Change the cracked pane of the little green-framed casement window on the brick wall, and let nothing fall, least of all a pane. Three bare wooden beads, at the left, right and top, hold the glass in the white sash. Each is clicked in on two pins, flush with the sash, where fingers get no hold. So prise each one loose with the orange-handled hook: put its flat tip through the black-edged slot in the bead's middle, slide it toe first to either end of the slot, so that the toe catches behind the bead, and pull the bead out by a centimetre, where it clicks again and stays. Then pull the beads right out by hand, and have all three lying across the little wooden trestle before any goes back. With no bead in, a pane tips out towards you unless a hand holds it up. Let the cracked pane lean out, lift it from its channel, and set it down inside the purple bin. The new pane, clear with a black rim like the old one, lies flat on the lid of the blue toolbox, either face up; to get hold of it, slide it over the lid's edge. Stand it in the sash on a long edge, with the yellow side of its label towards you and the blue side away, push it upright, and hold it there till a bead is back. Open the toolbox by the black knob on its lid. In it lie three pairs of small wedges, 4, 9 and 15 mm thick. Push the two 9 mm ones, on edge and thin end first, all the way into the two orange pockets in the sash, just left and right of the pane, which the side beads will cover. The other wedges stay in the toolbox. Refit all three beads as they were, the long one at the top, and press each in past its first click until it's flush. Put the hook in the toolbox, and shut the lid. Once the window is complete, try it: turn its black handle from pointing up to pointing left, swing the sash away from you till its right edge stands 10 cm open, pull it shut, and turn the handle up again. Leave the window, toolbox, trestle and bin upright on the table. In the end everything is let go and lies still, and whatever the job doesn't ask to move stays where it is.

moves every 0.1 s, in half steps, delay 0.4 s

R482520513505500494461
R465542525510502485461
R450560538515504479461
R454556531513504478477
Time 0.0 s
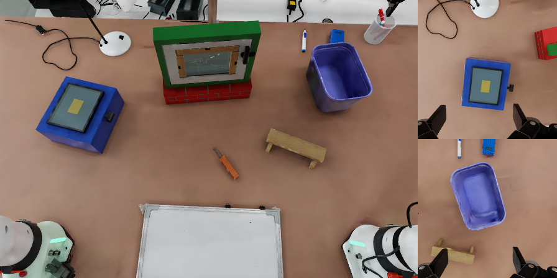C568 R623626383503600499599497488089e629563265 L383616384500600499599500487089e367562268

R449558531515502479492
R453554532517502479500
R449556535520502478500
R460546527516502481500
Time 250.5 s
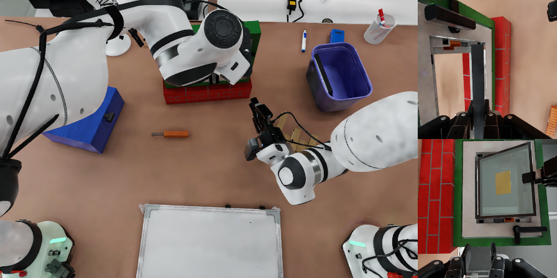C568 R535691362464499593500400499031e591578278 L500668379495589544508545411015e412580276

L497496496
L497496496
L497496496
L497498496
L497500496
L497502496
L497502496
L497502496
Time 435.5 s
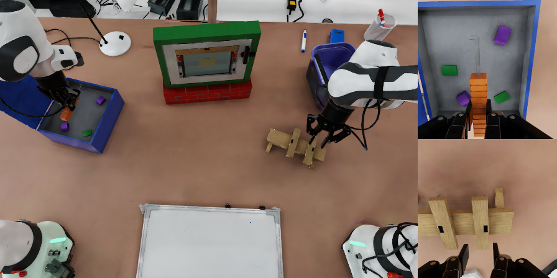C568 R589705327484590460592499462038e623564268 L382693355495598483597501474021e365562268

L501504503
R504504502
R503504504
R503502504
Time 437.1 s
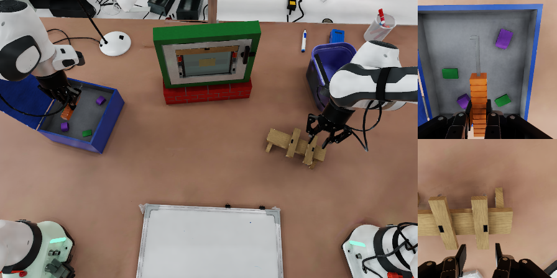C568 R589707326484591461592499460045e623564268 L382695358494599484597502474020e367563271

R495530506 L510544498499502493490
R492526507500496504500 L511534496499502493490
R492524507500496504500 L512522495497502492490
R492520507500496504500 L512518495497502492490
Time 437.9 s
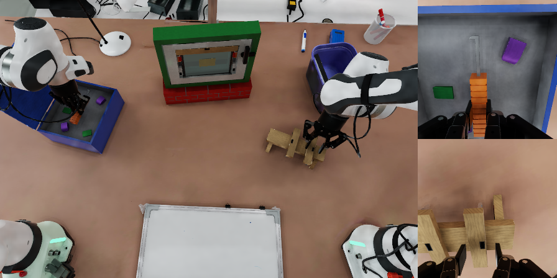C568 R590715325484591461591498459044e619566273 L382709359492598483597504475020e372566280

R494510508 L512520495499502493490
R498508508 L510516494499502493490
R502506505 L510510494499502493490
R503502504 L510506494500502491490
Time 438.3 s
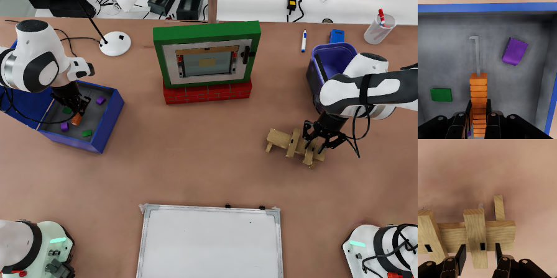C568 R589716325484591461592499460044e618567274 L382711360492598484597504474020e373567282

L513504493500502491490
R503496499 L511502492499502493490
R501496498 L506502492498502495490
R501496498 L504502493
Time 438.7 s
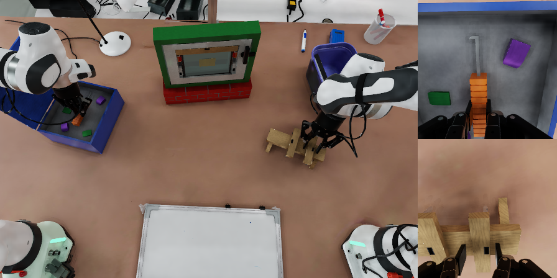C568 R589717326484590460592499461044e617567276 L382712360492598484597504474020e373567283

R499496497 L503502495
R499496497
R499496497
R499496497
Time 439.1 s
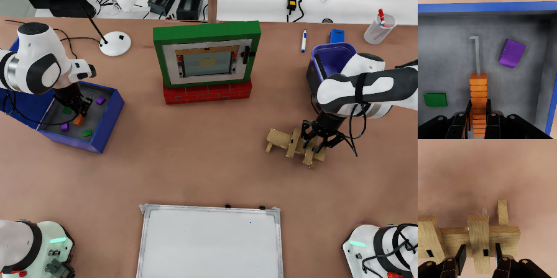C568 R589718327484590460592499461044e617567276 L383713359494598483596501473020e373567283

R499496497
R499496497
R499496497
R499496497
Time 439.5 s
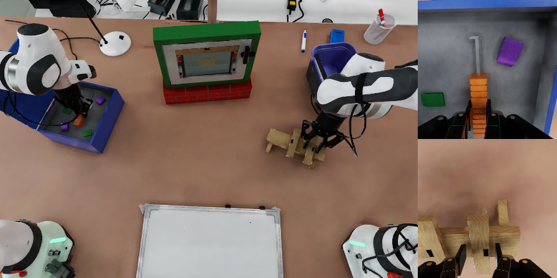C568 R589717327484590461592500461044e617567276 L383713359495598483596500473020e373567283

R499496497
R499496497
R500496496
R500498496
R503500495
R503500495
R502500496
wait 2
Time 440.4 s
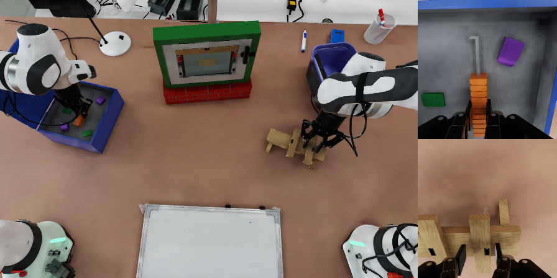C568 R589717327483591461592500461044e618567276 L383713359495598483596500473020e373567283

hold
R500500500500500500460 L500498500500500500514
R500500500500500500460 L500498500500500500513
R500500500500500500460 L500498500500500500513
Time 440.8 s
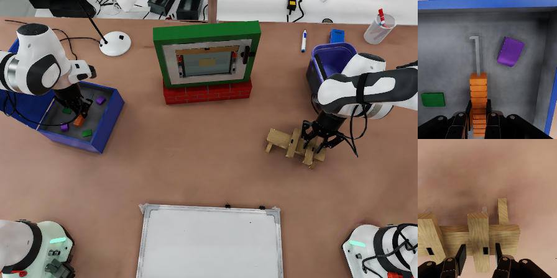C568 R589717326483590461592500461044e618567275 L383713359495598483596500473020e373567283

R500500500500500500472 L500498500500500500506
R500500500500500500476
R500500500500500500476
R500500500500500500476
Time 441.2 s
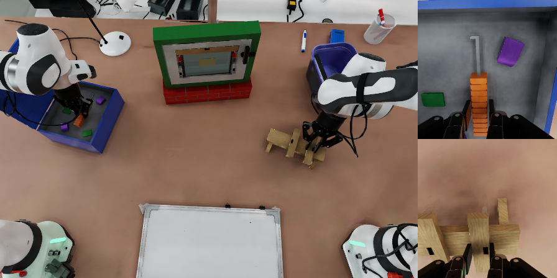C568 R589717326483590461592500461024e618567275 L383713359495598483596500473034e373567283

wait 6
R500478500 L498470499
R500454500 L498442499
R493428501503500499490 L497414496500498500500
R487408505506498496490 L493394496
R454402511516496495490 L485384495501490503500
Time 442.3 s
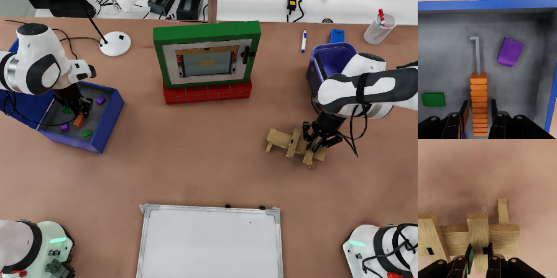C568 R589717326483590461592500461023e619567274 L383712359495598483596500473034e373567281

R421404514524494492490 L475380492502484505500
R404420513529492492490 L466390492503476508500
R403438510529492490490 L462402492502474510500
R411454516529492490490 L459414493502472510500
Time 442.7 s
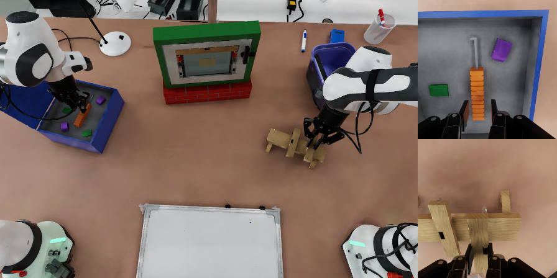C568 R586706327482591463592502461023e622564268 L385700359498599483597497474034e369564275

R445476517522494491490 L465444494502478510500
R447480525527494491490 L464440496502476510500
R442478536531494491490 L462432495501472512500
R439478537533494492490 L462430495501472512500
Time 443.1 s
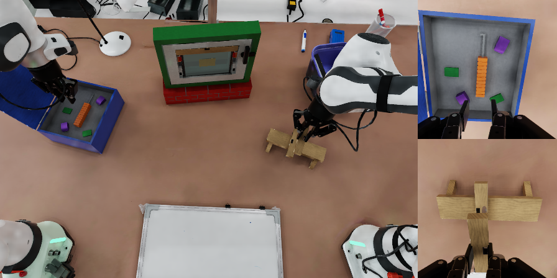C568 R571694329485595474593505465023e625562259 L382684358501599484599497485034e363562265

R432476538536492491490 L461418498501470512500
R431476540538490492490 L459412497504468511500
R438480539535492493490 L462418497501470512500
R441482542537492494490 L460414496503470513500
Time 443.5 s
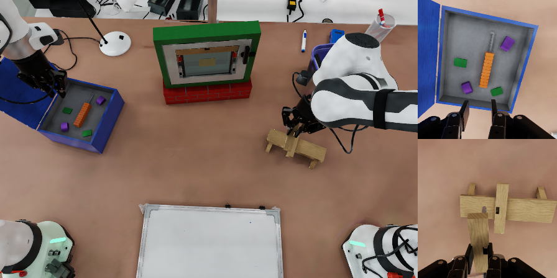C568 R563691331488598486595507468023e626561256 L380674358502599485600498497034e360561258

R442484545538490492490 L460412496503468513500
R448488541535492493490 L462420497503470513500
R446494540534492495490 L462418497503468513500
R446498542536490495490 L459414497501466512500
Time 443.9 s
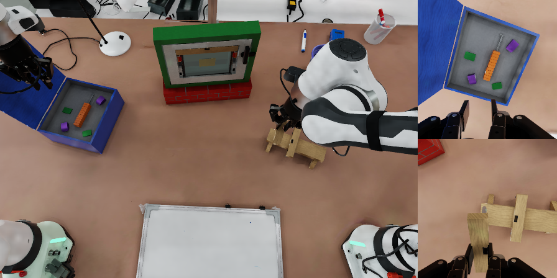C568 R554687336492600503596509474023e625561254 L376662357503599486599498511034e358561252

R450504542534490495490 L461422498501470512500
R446510545537490494490 L456420503503464513500
R441512551541488494490 L453418505503456513500
R450514542530492497490 L462440505501464512500
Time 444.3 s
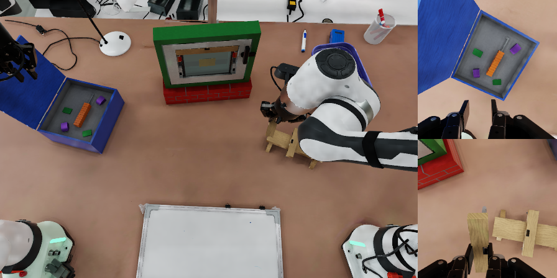C568 R549684341494598521597510479023e623561254 L373649356505599488597498525034e356561247

R443514548532490498490 L456454512501460512500
R438510556536488495490 L453468519501454512500
R430508564543486495490 L447484525501448512500
R423510565545486495490 L445492531501444512500
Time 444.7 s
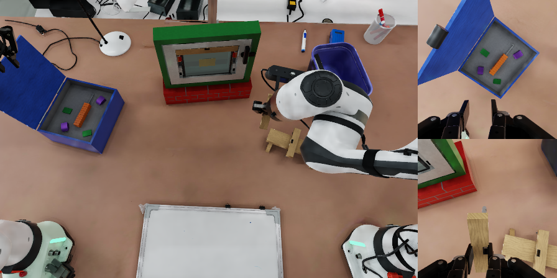C568 R544683346496592540598510486023e621562255 L368637356505599491591499541034e355561244

R421512565546486494490 L444506537501442512500
R421512565546486492490 L444518546501442512500
R419510565548486493490 L444530555501442512500
R414510560548486493490 L444538559501442512500
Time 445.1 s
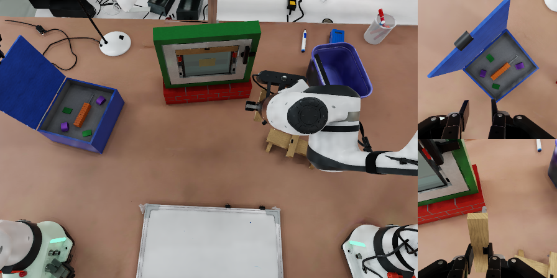C568 R538682352496581558599509494023e618563259 L363633358506600494580499560034e356561243

R414510565548486493490 L443544561501442512500
R412512568548484493490 L442546563502442510500
R429516552534488495490 L457538550500458509500
R440520553523490498490 L460534545499462506500
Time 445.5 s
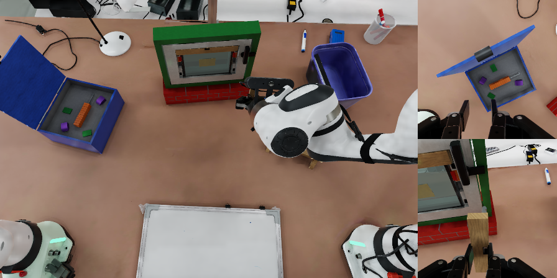C568 R532681361495564576600506501023e611565265 L356634362505600498561499580034e357561244

R452520552514492498490 L465530543499464506500
R457516555513492500490 L465528543499464506500
R465516547509494500490 L470526539499470506500
R471520541507494499490 L477520533499480506500
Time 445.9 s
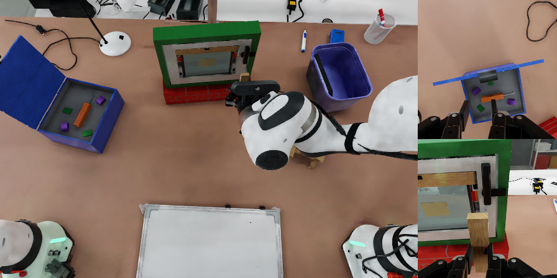C568 R525680369493548587600501507023e604568269 L350638367503600500542499591034e358561248

R475522537 L483516530497486505500
R476524535e481524538 L488514525498490504500
R477524533e482522536 L488512523498492504500
R478524531 L488512523498492504500
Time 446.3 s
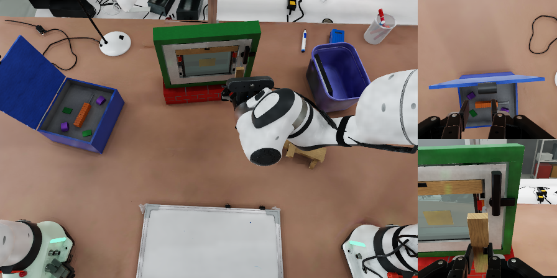C568 R522679375492544590600501508023e602570272 L347640369502600501530498595034e358561249

R476524530 L488512523498492504500
R475526528 L489512521498494504500
R472526520 L492510516
R473528513 L496506509
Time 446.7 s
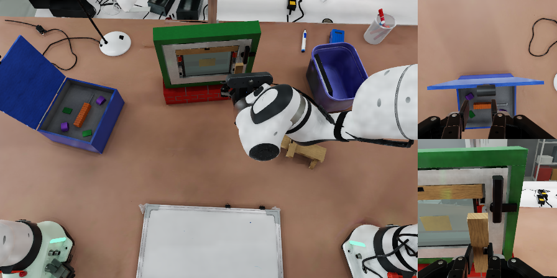C568 R522679378492543590600501508023e601571274 L346640370502600502528498596034e358561251

R473528509498494499490
R474526507498494499490 L499496497
R474526507498494499490 L498494495
R475526505498494499490 L499496493
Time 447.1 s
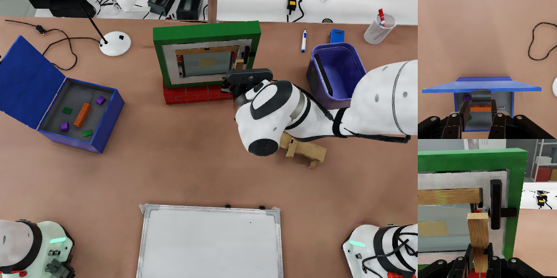C568 R522679381493542590600501507023e601572276 L345642373501600501526499597034e359561253

R479524507 L499498493
R484520505 L500498491
R491512504 L500498491
R497502501 L500498491
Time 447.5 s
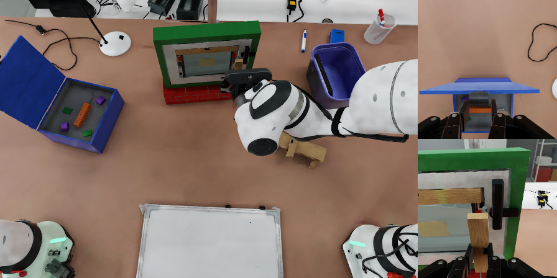C568 R521679381492542590600500508023e600573277 L345642373501600501525499597034e359561255

R501496498 L502498492
R502492496 L502498492
R503492495 L504498493
R504494496 L504500493
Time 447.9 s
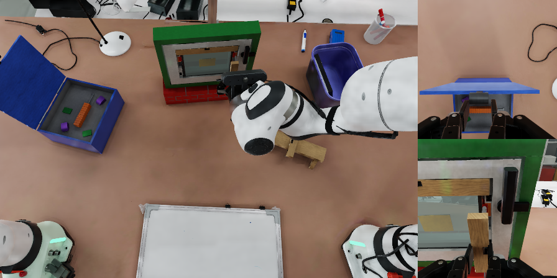C568 R519683382491543590599500510023e598575279 L345642373501600501525499597034e359561254

R504494496 L502502492
R506494496 L501502494
R506494496 L500502496
R506494496
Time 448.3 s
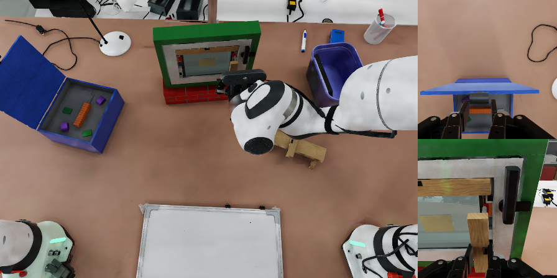C568 R519683382491543590599500510023e598575279 L345642373500600501526499597034e359561254

R506496496
R506498496
R504500496
R504502497
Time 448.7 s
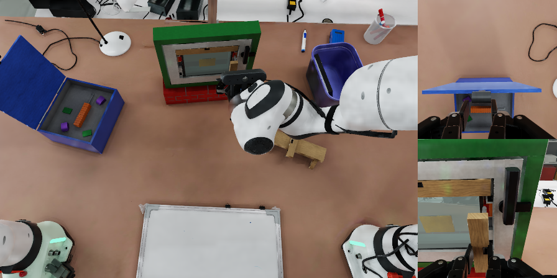C568 R518682382491543590599501510024e598575279 L345642372501600501526499597034e359561253

hold
hold
hold
hold
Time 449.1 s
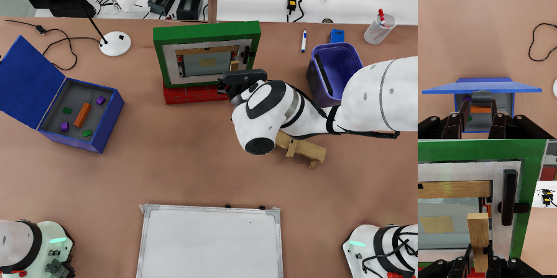C568 R519682382491543590599501510024e599574278 L345642372501600501526499597034e359561253

R499498511
R497498519502502501490
R496498521
R497498523
R498498526
R497500523
R497502523
R496504522
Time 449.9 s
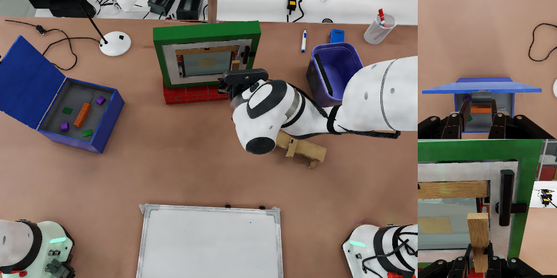C568 R520682383491543590600501510024e599574278 L345642372501600501526499597034e359561253

R493506523
R490506524
R489508521
R490508520
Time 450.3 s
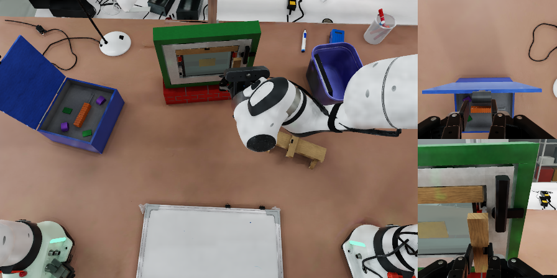C568 R521681385492542590600500509024e599574279 L345642372501600501526499597034e359561253

R491510518
R491512518
R491512518
R491512518
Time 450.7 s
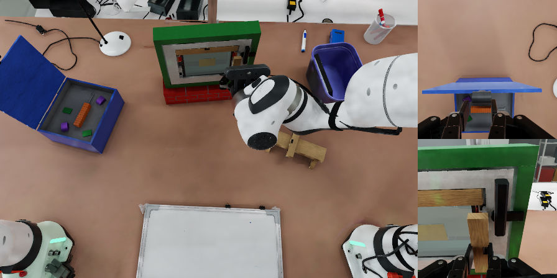C568 R521680385491542590600501509024e599574279 L345642372501600501526499597034e359561253

R492512516
R492512512
R494508508
R496504504
hold
R500496496
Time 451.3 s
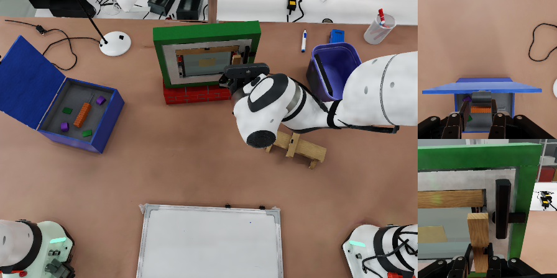C568 R520681387491542590600501509024e599575280 L345642372501600501526499597034e359561253

R500496496
R500496496
R498496504
R496496512
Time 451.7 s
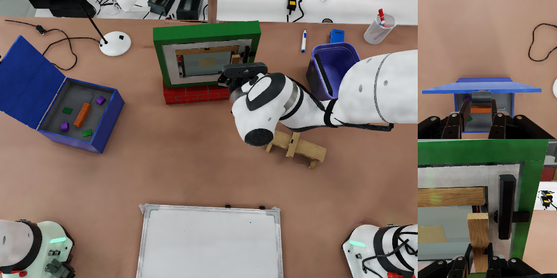C568 R520682388491542590600501509024e598576281 L345642372501600501526499597034e359561253

R496496512
R496498518
R494498521
R494498526
R492498525
R493500523
R493500514
R496500504
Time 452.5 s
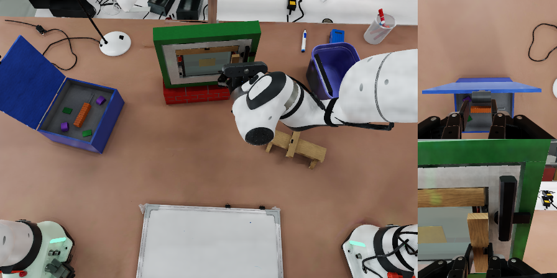C568 R520682389491543590600501510024e598576281 L345642372501600501526499597034e359561253

R495500502
R495500502
R495500502
R495500502
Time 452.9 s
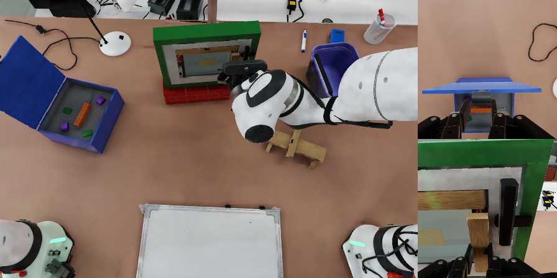C568 R520682390491543590600501510023e598577282 L345642372501600501526499597034e359561253

R495500502
R495500502
R495500502
R495500502
R495500502
R497500492503500499514 L504518502497500501517
R499500484503500499509 L507534504497500501517
R500500478503500499509 L510544503497500501516
R503500468 L509546504
R509500464 L507544504
R514500462 L504536504
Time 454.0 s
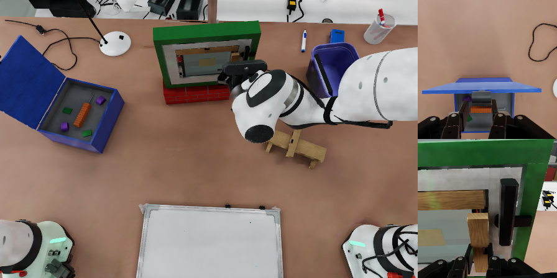C568 R520682390491543590600501510029e598577282 L345643372500600500526500597047e359561254

R514498462 L504526502
R514496467 L504524502
R516494472 L502524501
R520490478 L502526501
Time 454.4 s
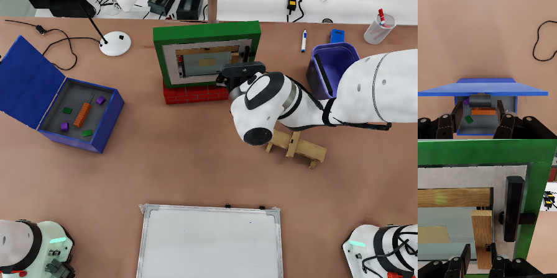C568 R518682388491542590599500510032e597577281 L346648373500600498526502597050e359561256

R523490480504504502500 L502528501
R525490481504506502500 L502524501
R522490482 L501518503
R514490485 L501512503
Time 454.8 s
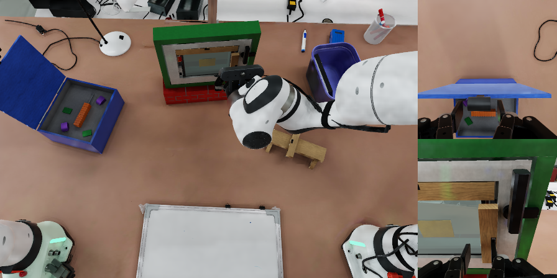C568 R517683386490543590599500511032e597576281 L346650372500600498526502597050e359561257

R509492491 L501510503
R504496496 L501510503
L501510503
R498504504 L500508500
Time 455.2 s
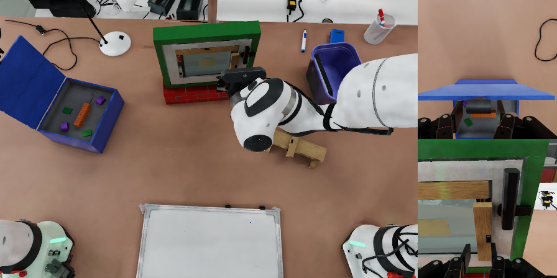C568 R520682384491541591600500509032e598576280 L346652372500600498526502597050e359561257

R498506504 L501506498
R498506504
R498506504
R498506504 L499496497
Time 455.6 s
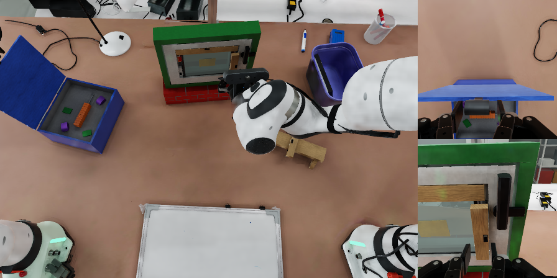C568 R520681383491541591600500509032e599574278 L346653373500600499526501597050e359561257

R498506504 L499494497
R498506504 L499494497
R498506504 L499494497
R497506505 L501494498
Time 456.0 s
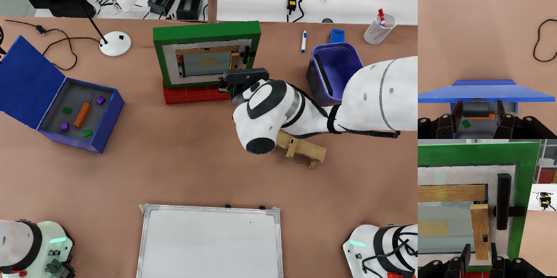C568 R521681383492541591600500509032e599574278 L346654373500600499526501597050e359561257

R497504505 L502494496
R496502504 L504496497
R496500504 L504496497
R496500503
hold
L502502496
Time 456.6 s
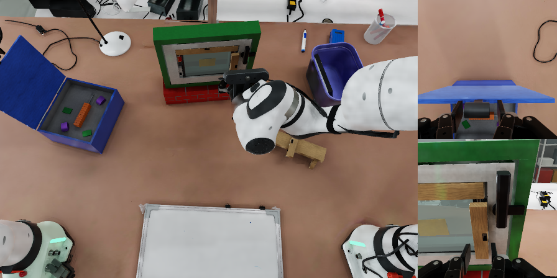C568 R521682384492541591600500509032e598575279 L346653373500600500526500597050e359561256

L502502496
L502502496
hold
hold
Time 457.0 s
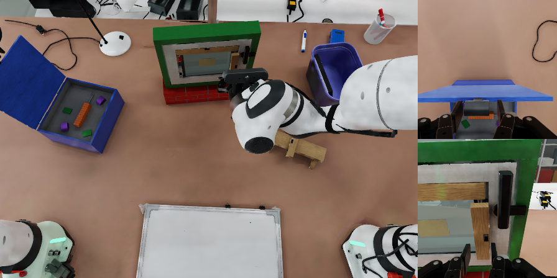C568 R520682384492541591600501509032e598575279 L346653373500600500526500597050e359561256

hold
hold
R500498500500498500467
R500498500500498500467
R500498500500498500468
R500498500500498500483
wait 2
